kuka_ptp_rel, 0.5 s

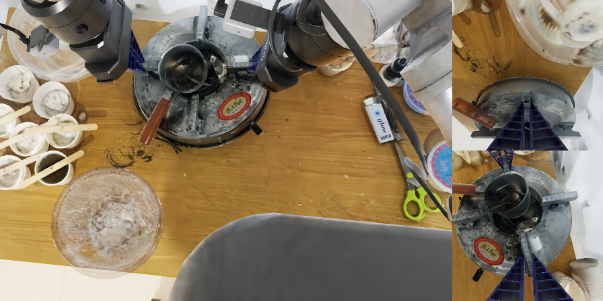R joints -55 -22 34 -78 -62 82 -126, 417 17 105, 1 50 -87, 98 -16 -8, 12. L joints -48 46 -32 -75 76 87 -31, 406 190 85, -8 -28 -96, 99 8 -11, 9. Camera 137 31 868, 19 2 -98, 9 -100 0

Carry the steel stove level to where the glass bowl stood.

R: PTP_REL {A1 -4.19, A2 3.92, A3 0.30, A4 10.44, A5 0.10, A6 -2.82, A7 -3.99}
R: GRIP(0.0)
L: PTP_REL {A1 -3.23, A2 -1.99, A3 -0.44, A4 10.23, A5 -0.07, A6 -0.86, A7 6.68}
L: GRIP(0.0)
